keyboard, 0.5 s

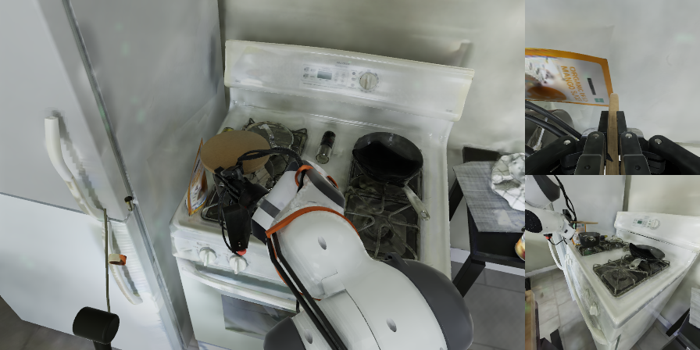R -104 765 728, -66 11 74, -8 -99 9, 11. Camera 970, 0 73 69, 100 0 0

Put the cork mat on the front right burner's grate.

> f1 x11
